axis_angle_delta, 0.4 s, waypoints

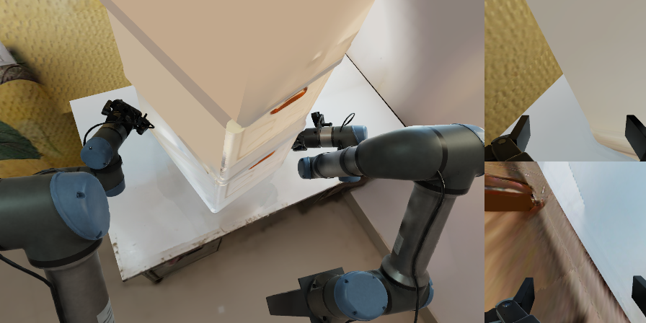R 578 -370 70, 41 74 -54, -18 -51 -84, 88. L 749 138 132, 83 -30 -47, -49 -79 -37, 88. Camera 64 33 1002, 42 -23 -88, -24 -96 14

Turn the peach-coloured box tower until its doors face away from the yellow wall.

right position: -2.2 0.4 0.5; rotation: -0.39 -0.24 0.89 2.0
left position: 2.2 -2.0 0.5; rotation: -0.10 -0.19 -0.98 5.4; gripper: 8.8
